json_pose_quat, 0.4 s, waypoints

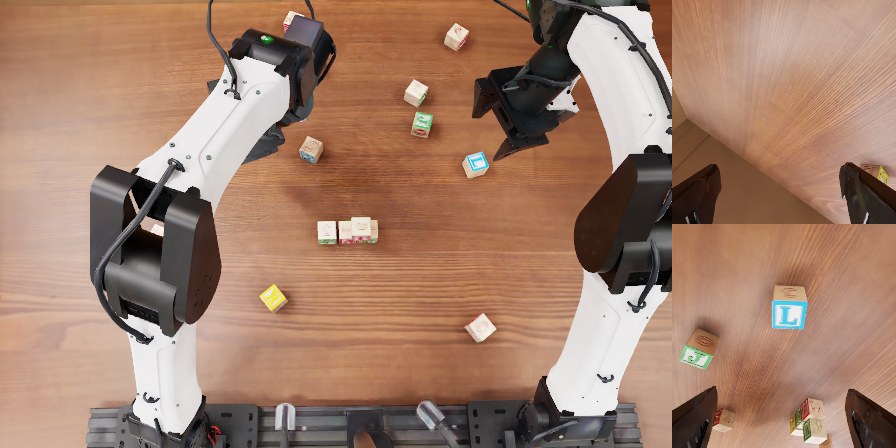R 415 -198 116, -10 26 -96, -95 -32 1, 73. L 433 197 126, 25 58 -78, -82 -30 -49, 73. Camera 64 30 787, 30 1 -95, -1 -100 -1
{"right": {"position": [0.415, -0.198, 0.116], "rotation": [0.078, -0.804, 0.578, 0.116], "gripper": 0.073}, "left": {"position": [0.433, 0.197, 0.126], "rotation": [0.331, -0.804, 0.492, 0.044], "gripper": 0.073}}

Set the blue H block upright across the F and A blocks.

{"right": {"position": [0.413, -0.210, 0.078], "rotation": [0.126, -0.781, 0.583, 0.183]}, "left": {"position": [0.435, 0.108, 0.120], "rotation": [0.258, -0.598, 0.750, 0.116], "gripper": 0.074}}
